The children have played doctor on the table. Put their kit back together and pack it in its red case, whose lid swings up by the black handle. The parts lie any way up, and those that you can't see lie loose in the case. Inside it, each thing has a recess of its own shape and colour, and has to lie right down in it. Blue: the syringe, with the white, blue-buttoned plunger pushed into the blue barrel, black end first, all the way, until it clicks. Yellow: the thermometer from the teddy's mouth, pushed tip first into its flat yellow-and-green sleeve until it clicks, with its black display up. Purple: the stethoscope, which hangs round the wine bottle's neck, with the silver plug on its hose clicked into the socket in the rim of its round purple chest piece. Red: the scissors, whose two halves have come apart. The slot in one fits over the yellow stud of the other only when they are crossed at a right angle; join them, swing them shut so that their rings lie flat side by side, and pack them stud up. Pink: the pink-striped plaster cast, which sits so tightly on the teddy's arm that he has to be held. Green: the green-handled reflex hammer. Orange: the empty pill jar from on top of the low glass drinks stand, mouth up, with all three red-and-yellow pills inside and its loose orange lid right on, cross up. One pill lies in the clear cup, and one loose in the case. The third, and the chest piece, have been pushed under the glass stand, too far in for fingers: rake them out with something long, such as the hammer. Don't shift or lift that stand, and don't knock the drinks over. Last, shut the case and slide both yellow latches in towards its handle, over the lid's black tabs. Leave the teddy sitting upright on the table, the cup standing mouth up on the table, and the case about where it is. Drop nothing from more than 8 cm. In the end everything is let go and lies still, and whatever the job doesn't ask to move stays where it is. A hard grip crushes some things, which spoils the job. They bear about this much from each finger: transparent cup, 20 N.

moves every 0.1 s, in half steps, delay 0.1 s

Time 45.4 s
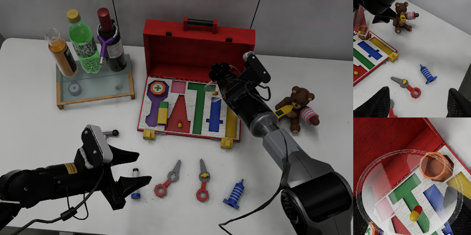C565 R531705372501576565562550440067 L483668299581551529546478414054

R467528531490518529500
R493524513491510537500
R506520501492504543500
R516518505494502545500
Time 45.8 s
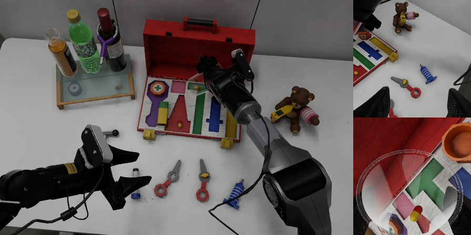C565 R523711377493579560547556432067 L483668299581551529546478414054

R518512502495502539500
R514504503497500534500
R510496501500500524500
R510494501502500518500
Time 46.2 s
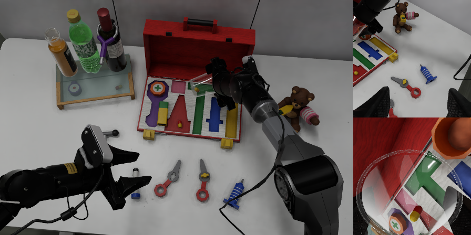C565 R525716378476579557534562429067 L483668299581551529546478414054

R508492499501500510500
R510488499
R510486499
R510488499
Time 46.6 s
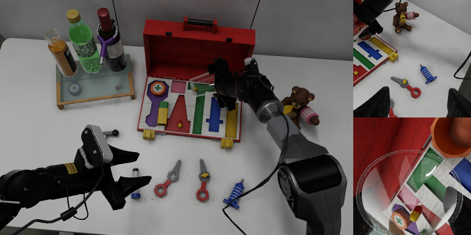C565 R524717378471577557531563429067 L483668299581551529546478414054

R512488499
R512488499
R510488499
R506490499
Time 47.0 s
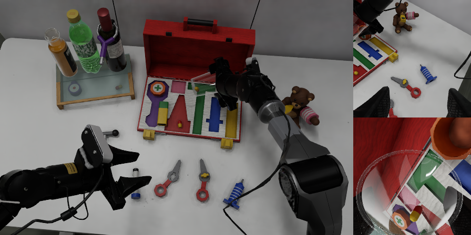C565 R525716378472577557530564429067 L483668299581551529546478414054

R502496498
hold
hold
hold
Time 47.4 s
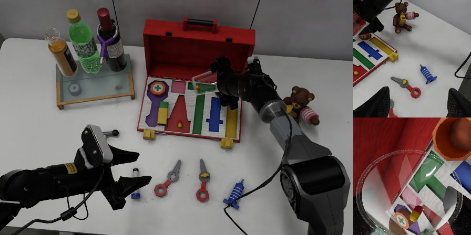C565 R526715378472577558530564429067 L483668299581551529546478414054

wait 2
R500506500497500512500
R502512502496500524500
R504516502495500533500
R506520503495500537500
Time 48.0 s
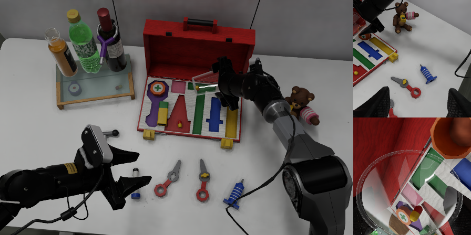C565 R526715378466575556525565429067 L483668299581551529546478414054

R506514501493500537500
R504510500493498537500
R504506498493498537500
R502504498493498535500
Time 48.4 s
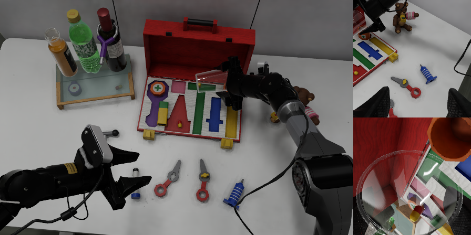C565 R528715379451567555511568427067 L483668299581551529546478414054

R502506498493498531500
R500508498492498527500
R500510498494498523500
R500508498494498521500
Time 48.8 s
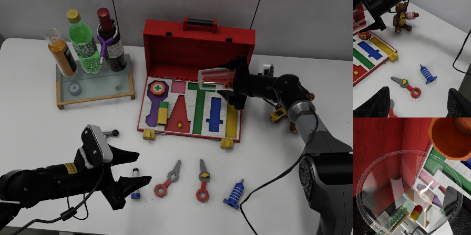C565 R529714379441560554500567426067 L483668299581551529546478414054

R502508498494498521500
R502508498494498523500
R502506500496498522500
R500504500496498522500
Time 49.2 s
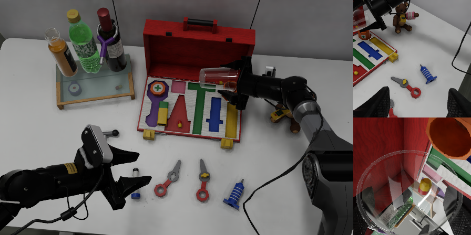C565 R530713379435554553493566425067 L483668299581551529546478414054

R502504500496498522500
R502504498494498523500
R502504500494498523500
R502504500496498522500
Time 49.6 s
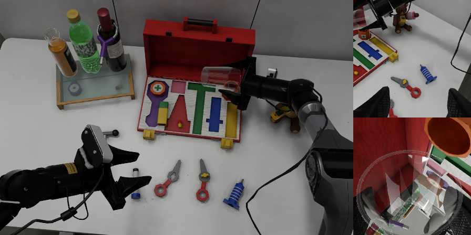C565 R531713379429548552486563424067 L483668299581551529546478414054

R502504502496498522500
R502500502498498522500
R500502502497498516500
R498502502499498510500
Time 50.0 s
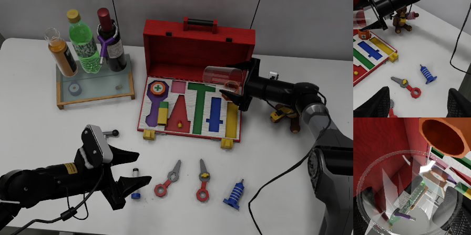C565 R533713379425541552480560423067 L483668299581551529546478414054

R496502502501498506500
R496502502
R496502502
R496504502
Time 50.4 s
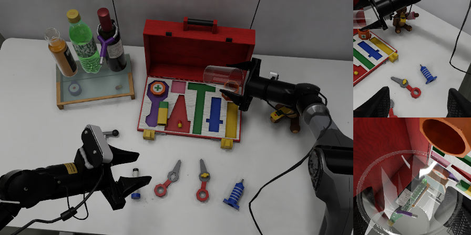C565 R533713379424539551479560423067 L483668299581551529546478414054

R496504500
hold
hold
hold
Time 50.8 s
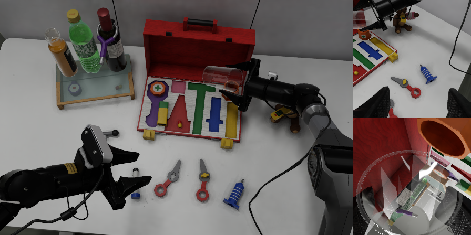C565 R532714379423538551478559422067 L483668299581551529546478414054

hold
R494502499501500484500
R486502497503500468500
R482504498505502443500
R474498496510502427500
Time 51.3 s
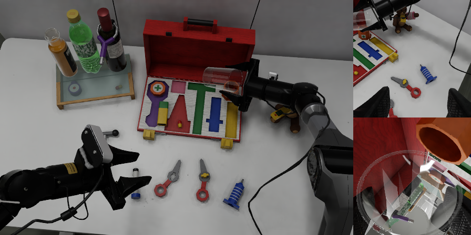C565 R532715379427545551484561423067 L483668299581551529546478414054

R474496496513504419500
R478496500515504416500
R484478503515504416500
R491458507517504416500
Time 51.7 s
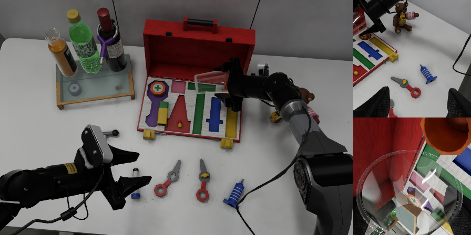C565 R526716377451570552514565425067 L483668299581551529546478414054

R497442508519506418500
R499436508521506418500
R527438492520502432500
R556438475517498446500
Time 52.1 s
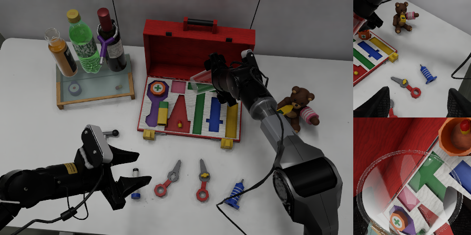C565 R525710377486581557543557430067 L483668299581551529546478414054

R583444457517492464500
R601446443516488473500
R605448437518484478500
R603448435520480478500
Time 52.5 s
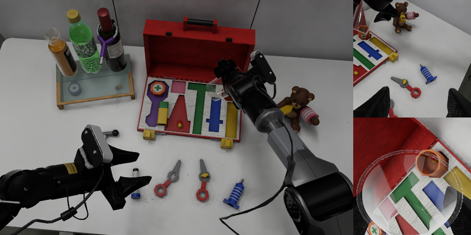C565 R537702369501579561556550435067 L483668299581551529546478414054

R596452429520478478500
R592454426522478476500
R590458422524476474500
R587460420526476472500
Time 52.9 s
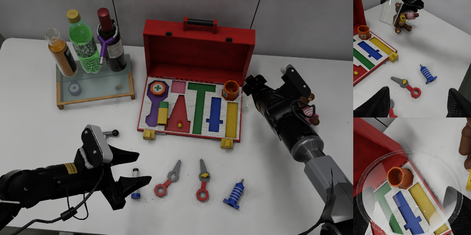C565 R554696356503574567568548444067 L483668299581551529546478414054

R587462418527474466500
R585464418529472461500
R585468420530466451500
R584472422533462443500
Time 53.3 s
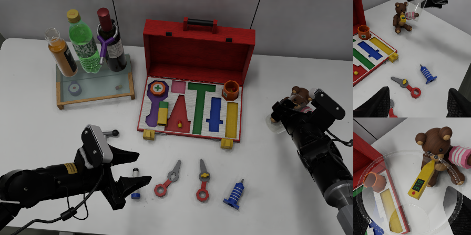C565 R571691341507564576581540458067 L483668299581551529546478414054

R571488440531456435500
R556500455528452431500
R528538472523444438500
R508568479517440446500
